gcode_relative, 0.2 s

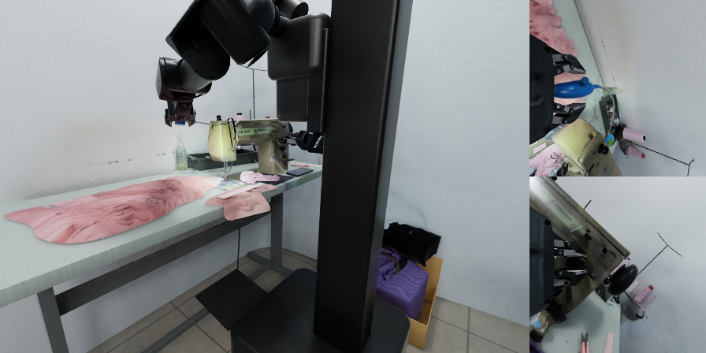R 181 -217 170, 100 -6 0, -4 -71 -71, 27. L 323 279 260, 79 -43 -44, -47 -88 0, 60. Camera -513 804 298, 61 -75 -25, -77 -64 0

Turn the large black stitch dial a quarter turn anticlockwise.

T1 G91 G1 X0.5 Y0.9 Z1.2 A-8.9 B0.7 C0.0 S20.4
T2 G91 G1 X0.0 Y0.0 Z0.0 A0.0 B0.0 C0.0 S59.6
